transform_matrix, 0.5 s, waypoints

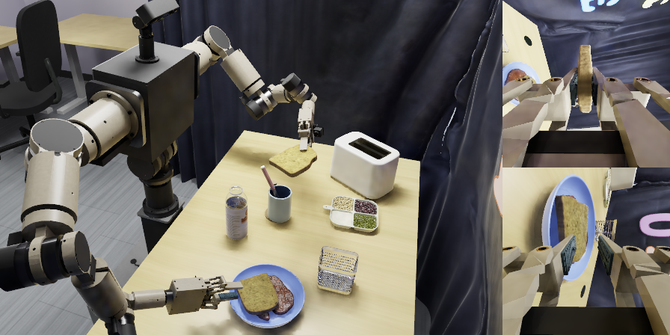R 423 -355 79, 67 66 -36, 26 25 93, 29. L 517 -44 359, 18 -98 -3, -17 -7 98, 14. Camera 706 -1010 968, -28 78 -56, 94 34 0
right matrix: -0.701 0.256 0.666 0.423 0.713 0.248 0.655 -0.355 0.003 0.934 -0.357 0.079; gripper: 0.029
left matrix: 0.969 -0.165 0.185 0.517 0.176 -0.065 -0.982 -0.044 0.174 0.984 -0.034 0.359; gripper: 0.014

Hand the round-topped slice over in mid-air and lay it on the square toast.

right matrix: -0.768 0.019 0.640 0.460 0.639 0.088 0.764 -0.247 -0.042 0.996 -0.079 0.214; gripper: 0.030
left matrix: 0.970 -0.163 0.183 0.516 0.175 -0.063 -0.983 -0.044 0.171 0.985 -0.033 0.359; gripper: 0.013
